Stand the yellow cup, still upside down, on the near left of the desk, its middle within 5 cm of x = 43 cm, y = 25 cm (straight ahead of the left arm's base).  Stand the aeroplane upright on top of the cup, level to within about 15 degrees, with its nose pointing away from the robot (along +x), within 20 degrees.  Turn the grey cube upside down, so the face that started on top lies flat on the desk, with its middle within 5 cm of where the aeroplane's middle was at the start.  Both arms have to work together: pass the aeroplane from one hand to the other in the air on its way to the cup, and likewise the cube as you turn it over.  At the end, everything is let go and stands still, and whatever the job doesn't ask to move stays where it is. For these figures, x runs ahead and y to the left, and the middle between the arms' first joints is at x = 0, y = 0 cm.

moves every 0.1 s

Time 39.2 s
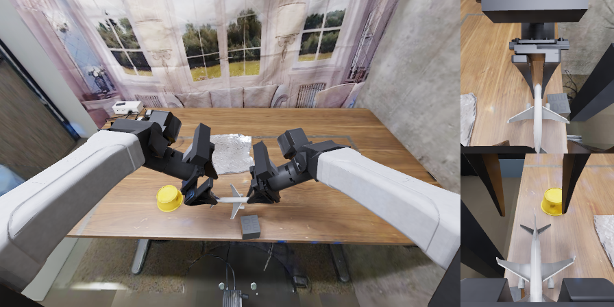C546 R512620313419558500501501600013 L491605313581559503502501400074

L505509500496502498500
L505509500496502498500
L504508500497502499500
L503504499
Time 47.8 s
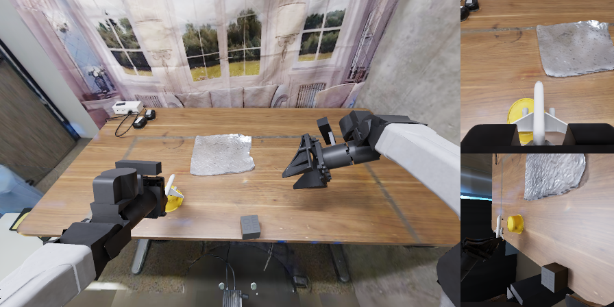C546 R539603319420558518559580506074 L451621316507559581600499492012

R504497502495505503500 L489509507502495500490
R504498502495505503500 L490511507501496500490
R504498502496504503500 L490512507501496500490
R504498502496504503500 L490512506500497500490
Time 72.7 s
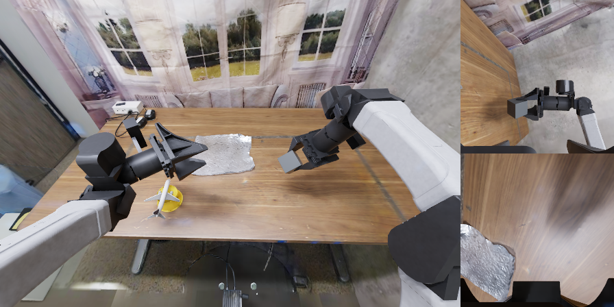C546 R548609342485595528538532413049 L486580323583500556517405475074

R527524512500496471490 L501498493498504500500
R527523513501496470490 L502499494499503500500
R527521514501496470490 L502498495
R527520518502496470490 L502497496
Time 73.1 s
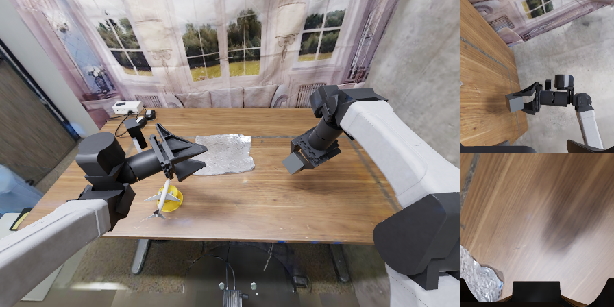C546 R554613345509595531549523416049 L486580322584501555516404477074

R527519521504495470490 L501497497
R528519522504495470490 L501498498
R528522523505496470490 L501498499
R527527523504496470490
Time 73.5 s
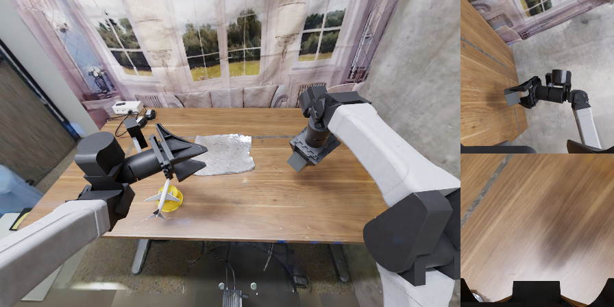C546 R560616350531587538559513420049 L486579321584501554516404476074

R526536522504496470490
R525537523504496471490
R520528519504497479490
R514523518505499485490
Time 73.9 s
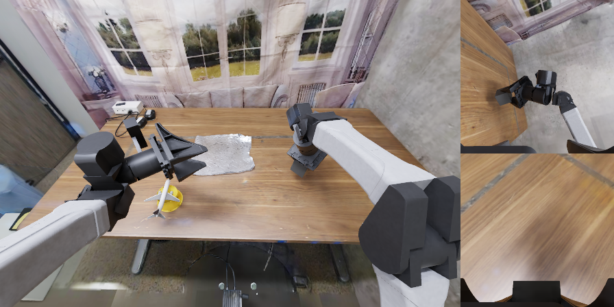C546 R566626353548578541565500424049 L486579321584500554516404476074

R510522516505500490490
R507525511503500492490
R505525508501500494490
R503521507501500495490
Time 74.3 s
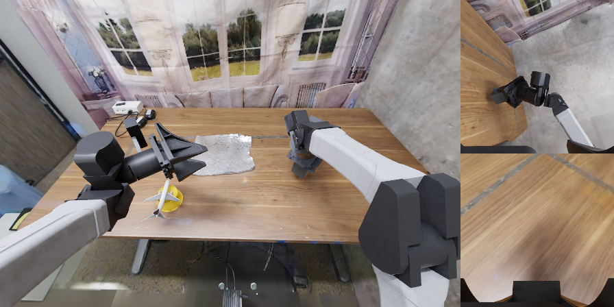C546 R567630355552574543565499424049 L486579321584500554516404476074

R503520506501500496490
R502522504500500497490
R502522502498500497490
R501520502
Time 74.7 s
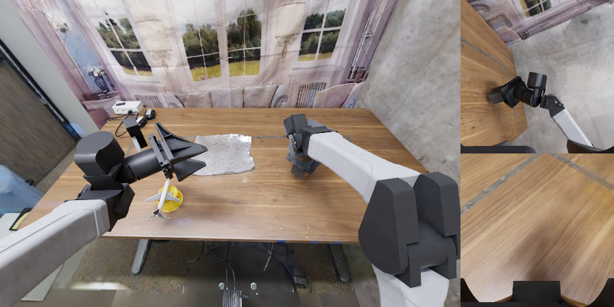C546 R568633356553572545566499425049 L486579321584500554516404476074

R501520503
R501522501498501497490
R502522499497501497490
R502521498497501497490
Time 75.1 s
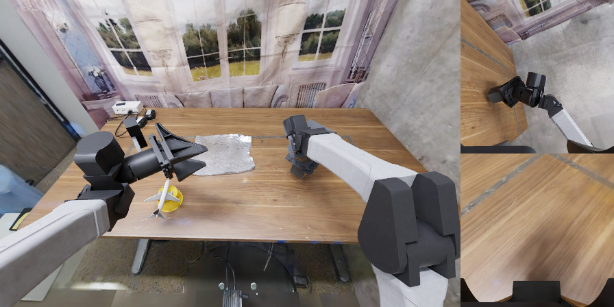C546 R568634357553571546566500425049 L486579321584500554516404476074

R502518499497501498490
R502517499497501498490
R501516500497501498490
R501516500497501498490
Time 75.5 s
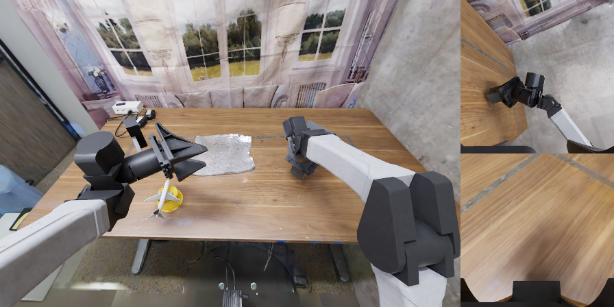C546 R568636357553572545565499424049 L486579321584500554516404476074

R501514499498500498490
R501506500
hold
hold
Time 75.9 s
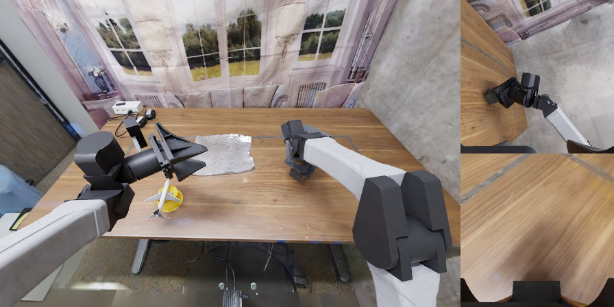C546 R568639357554572544565498424049 L486579321584500554516404476074

hold
R501500499499500500527
R500499499499500500527
R500499499499500500520
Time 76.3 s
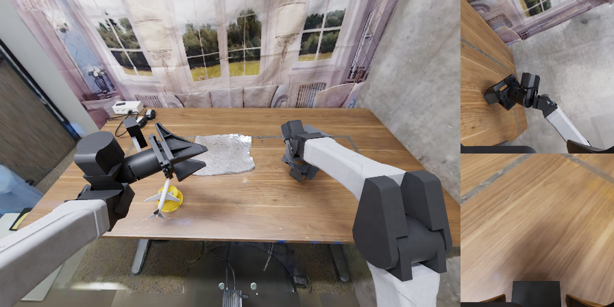C546 R568639357554571544565497424075 L486579321584500554516404476074

hold
hold
hold
hold
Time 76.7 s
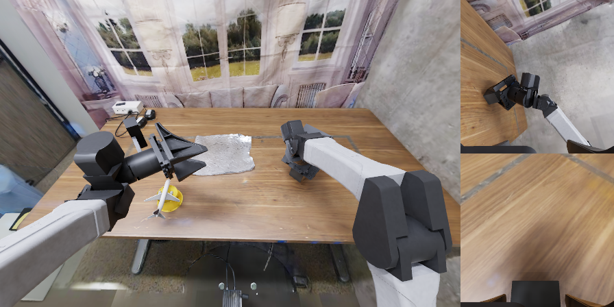C546 R568639357554571544565497424074 L486579321584500554516404476074

hold
hold
hold
R497488498
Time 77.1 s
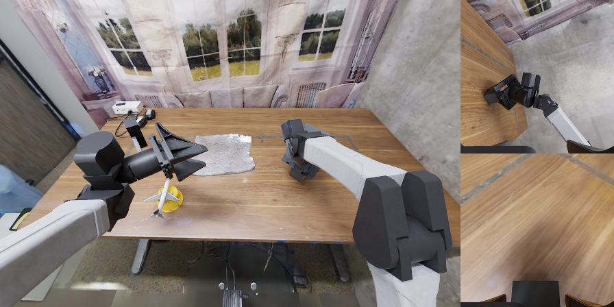C546 R568638357554572544565497424074 L486579321584500554516404476074

R494476495
R490459492
R486445489
R485434486
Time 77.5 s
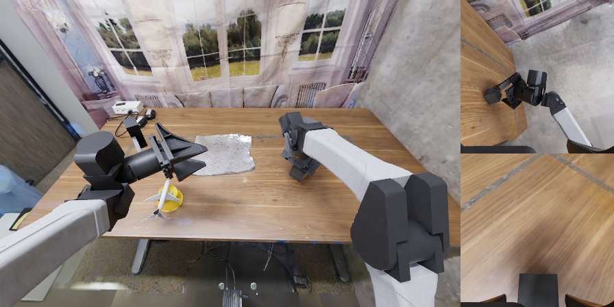C546 R565630356554572543566495425074 L486579321584500554516404476074

R485427483
R492443484
R498464485
R503485485
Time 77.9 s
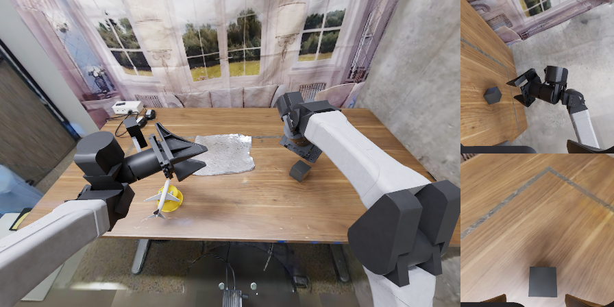C546 R561615354554571545567497426074 L486579321584500554516404476074

R504493488
R503492493
R502491495
R502491497503502501500
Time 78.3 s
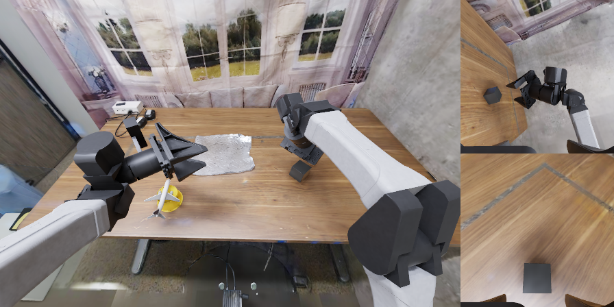C546 R562615352554572543566495425074 L486579321584500554516404476074

R502491498
R501492499
R501494502
R500499502
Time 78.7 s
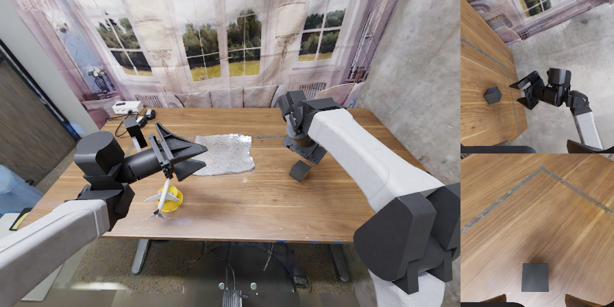C546 R562613351554572544565497424074 L486579321584500554516404476074

R500502502
R500502502
R500502502
R500501502
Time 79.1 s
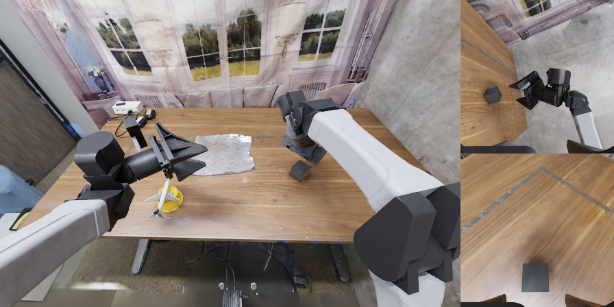C546 R562613352554572544565497424074 L486579321584500554516404476074

hold
hold
hold
hold
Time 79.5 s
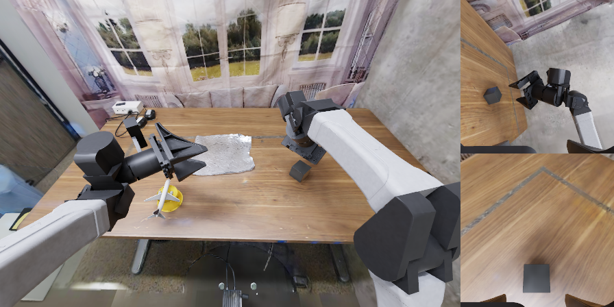C546 R562613352554571544565497424074 L486579321584500554516404476074

hold
hold
hold
hold
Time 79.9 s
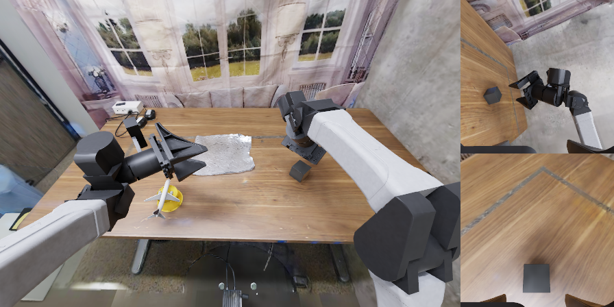C546 R562613352554571544565497424074 L486579321584500554516404476074

hold
hold
hold
hold
